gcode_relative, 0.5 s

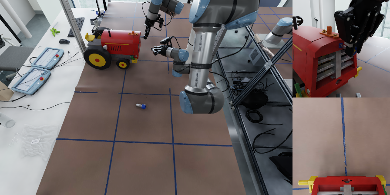R 421 -1 265, 26 -1 -97, 6 100 0, 27. L 351 98 225, 66 -67 -34, -71 -70 0, 26. Camera 375 1114 1009, 2 -56 -83, -100 -3 0

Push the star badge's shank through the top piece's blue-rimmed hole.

T1 G91 G1 X11.1 Y-0.1 Z0.2 A0.0 B0.0 C0.0 S0.0
T2 G91 G1 X0.0 Y0.0 Z0.0 A0.0 B0.0 C0.0 S26.2
